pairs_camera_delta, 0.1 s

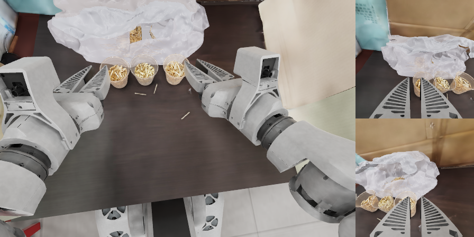R 38 -124 455, -44 -58 69, 90 -23 38, 25. L -174 -101 418, 3 -62 78, 100 -1 -5, 24. Camera 478, 13 -27 -95

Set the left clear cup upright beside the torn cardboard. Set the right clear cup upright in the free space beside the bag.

R: position x=-4 y=-7 z=+8 rotation rx=+0.2 ry=+0.3 rz=+0.0 grip=-1 | L: position x=-2 y=-8 z=+9 rotation rx=+0.1 ry=-0.4 rz=+0.1 grip=-1
